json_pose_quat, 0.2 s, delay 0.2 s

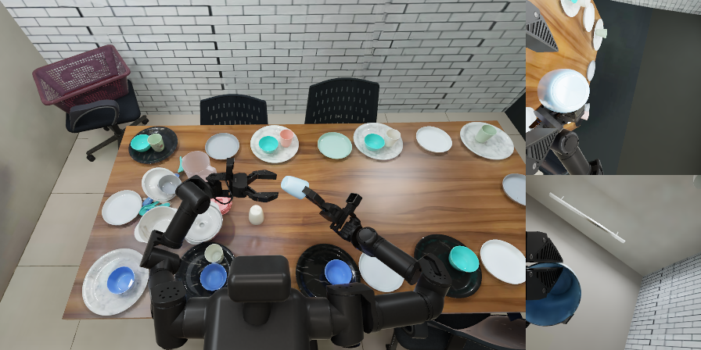R 437 -180 352, 36 73 58, 55 34 -76, 6. L 461 -79 354, 1 -100 -7, -98 -2 22, 90. Camera -89 -24 1273, 55 0 -84, -1 -100 -1
{"right": {"position": [0.437, -0.180, 0.352], "rotation": [0.818, -0.457, 0.026, -0.349], "gripper": 0.006}, "left": {"position": [0.461, -0.079, 0.354], "rotation": [0.532, 0.572, -0.453, 0.429], "gripper": 0.090}}

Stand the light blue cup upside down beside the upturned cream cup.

{"right": {"rotation": [0.818, -0.457, 0.026, -0.350], "gripper": 0.000}, "left": {"position": [0.462, -0.100, 0.353], "rotation": [0.531, 0.572, -0.454, 0.430]}}
